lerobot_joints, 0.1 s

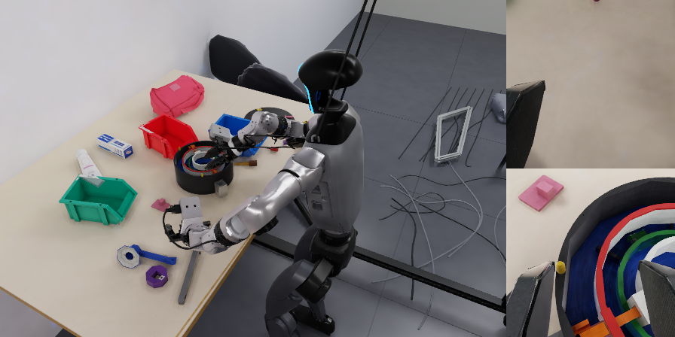R joints -61 -15 31 -9 71 65 -42, 333 75 110, 66 53 -54, 64 -77 3, 43. L joints -21 97 -60 6 -69 -29 -18, 268 284 59, 76 -39 -53, -56 -80 -22, 73. Camera -285 827 881, 40 -66 -64, -85 -52 0
{"right_j1.pos": -60.7, "right_j2.pos": -14.8, "right_j3.pos": 31.0, "right_j4.pos": -8.8, "right_j5.pos": 71.4, "right_j6.pos": 64.8, "right_j7.pos": -41.8, "right_grip.pos": 52, "left_j1.pos": -21.1, "left_j2.pos": 96.7, "left_j3.pos": -59.6, "left_j4.pos": 5.6, "left_j5.pos": -69.3, "left_j6.pos": -28.6, "left_j7.pos": -17.5, "left_grip.pos": 89}

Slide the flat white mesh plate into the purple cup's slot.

{"right_j1.pos": -61.0, "right_j2.pos": -21.2, "right_j3.pos": 38.3, "right_j4.pos": -15.5, "right_j5.pos": 66.7, "right_j6.pos": 62.7, "right_j7.pos": -24.9, "right_grip.pos": 51, "left_j1.pos": -18.2, "left_j2.pos": 99.6, "left_j3.pos": -59.8, "left_j4.pos": 11.9, "left_j5.pos": -85.3, "left_j6.pos": -21.6, "left_j7.pos": -23.7, "left_grip.pos": 91}
